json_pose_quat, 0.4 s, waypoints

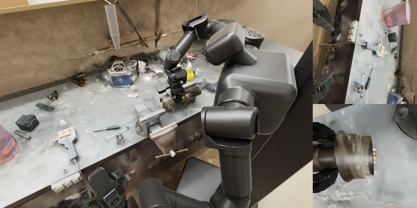R 303 -208 52, 8 -23 -97, 73 -65 21, 50. L 378 443 137, 75 -31 -59, -38 -93 1, 95. Camera 56 591 826, 31 -65 -70, -90 -43 -1
{"right": {"position": [0.303, -0.208, 0.052], "rotation": [0.120, 0.909, 0.399, -0.010], "gripper": 0.050}, "left": {"position": [0.378, 0.443, 0.137], "rotation": [0.092, 0.874, -0.171, 0.445], "gripper": 0.095}}

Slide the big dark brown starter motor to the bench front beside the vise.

{"right": {"position": [0.285, -0.208, 0.048], "rotation": [0.113, 0.908, 0.403, -0.023], "gripper": 0.008}}
